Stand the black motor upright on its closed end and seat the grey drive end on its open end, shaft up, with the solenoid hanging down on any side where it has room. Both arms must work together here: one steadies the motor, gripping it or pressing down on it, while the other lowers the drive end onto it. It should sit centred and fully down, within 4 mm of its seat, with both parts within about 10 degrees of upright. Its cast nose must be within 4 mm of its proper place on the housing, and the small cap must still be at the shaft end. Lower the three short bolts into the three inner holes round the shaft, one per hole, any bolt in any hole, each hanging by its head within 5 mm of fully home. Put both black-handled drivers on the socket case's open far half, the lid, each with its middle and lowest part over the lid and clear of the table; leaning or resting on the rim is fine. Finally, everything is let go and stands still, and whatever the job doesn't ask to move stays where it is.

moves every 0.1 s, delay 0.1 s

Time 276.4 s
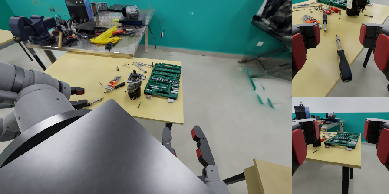C549 R534622308494497600600501506106e595633154 L400652379584534542543504410095e364603298 E546548

L500499500500500500505
hold
hold
L500500500500500500506
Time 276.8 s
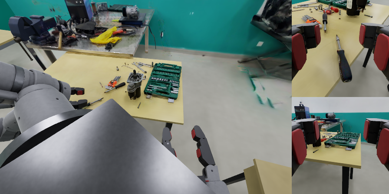C549 R534622308494497600600501506106e595633154 L400652379584534542543504410096e364603298 E546548

hold
hold
L500499500500500500505
hold
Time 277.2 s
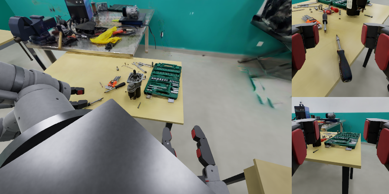C549 R534622308494497600600501506106e595633154 L400652379584534542543504410100e364603298 E546548

hold
hold
hold
hold
